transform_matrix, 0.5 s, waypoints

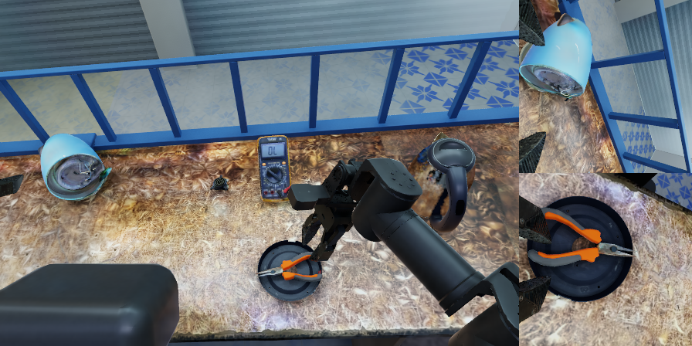R 398 -223 44, -21 37 -91, 94 32 -8, 39. L 484 447 253, 76 -30 -57, -37 -93 -2, 95. Camera 3 -193 852, 61 10 -78, 6 -99 -8
right matrix: -0.264 0.942 -0.207 0.398 0.872 0.324 0.365 -0.223 0.411 -0.084 -0.908 0.044; gripper: 0.039
left matrix: 0.526 -0.372 0.765 0.484 -0.224 -0.928 -0.297 0.447 0.820 -0.015 -0.571 0.253; gripper: 0.095

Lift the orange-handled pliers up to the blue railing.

right matrix: -0.265 0.941 -0.209 0.394 0.873 0.327 0.362 -0.218 0.409 -0.087 -0.909 0.030; gripper: 0.024
